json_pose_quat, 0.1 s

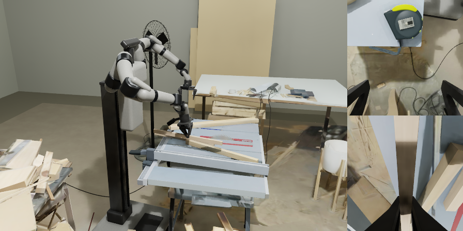R 386 -72 93, 20 0 -98, 2 100 0, 12. L 208 453 154, 3 -17 -99, -99 -15 0, 89. Camera 886 -1646 819, -33 88 -34, 94 35 0
{"right": {"position": [0.386, -0.072, 0.093], "rotation": [0.103, 0.012, 0.995, -0.001], "gripper": 0.012}, "left": {"position": [0.208, 0.453, 0.154], "rotation": [0.055, 0.755, -0.650, 0.064], "gripper": 0.089}}

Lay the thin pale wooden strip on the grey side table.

{"right": {"position": [0.406, -0.109, 0.102], "rotation": [0.112, 0.008, 0.994, -0.001], "gripper": 0.000}, "left": {"rotation": [0.055, 0.756, -0.649, 0.065], "gripper": 0.090}}
